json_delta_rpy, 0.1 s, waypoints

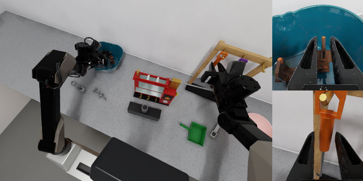R 560 -159 288, 94 31 -14, 31 -95 -1, 29. L 550 389 109, 90 -26 -34, -27 -96 -1, 18. Camera 128 4 727, 38 18 -91, 42 -91 0

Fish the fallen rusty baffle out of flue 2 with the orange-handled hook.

{"right": {"position": {"x": 5.4, "y": 1.9, "z": -2.2}, "rotation": {"roll": -0.4, "pitch": 0.2, "yaw": -0.2}, "grip": 0.00}, "left": {"position": {"x": 0.0, "y": 0.2, "z": 0.4}, "rotation": {"roll": 0.3, "pitch": 0.0, "yaw": 0.1}}}
